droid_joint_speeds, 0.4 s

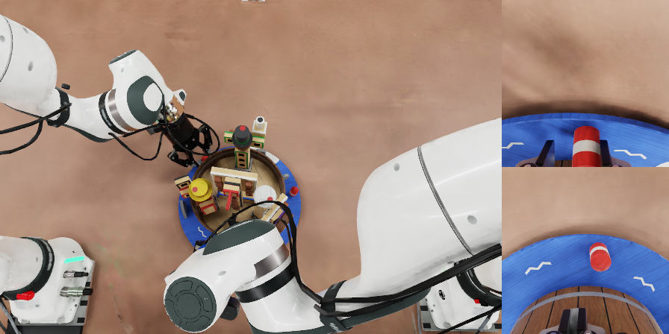R joints 54 27 39 -114 -40 125 -50, 46 60 116, 26 -4 -97, 22 98 1, 9. L joints -20 22 -21 -136 -46 144 -44, 292 146 39, -38 -40 -84, 72 -70 1, 40. Camera 0 1 849, 32 1 -95, 1 -100 0

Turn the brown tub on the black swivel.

[0.03, 0.03, -0.02, 0.05, 0.00, -0.04, 0.05, 1.00, 0.03, -0.22, -0.16, -0.37, -0.67, 0.21, 0.20, 0.54]
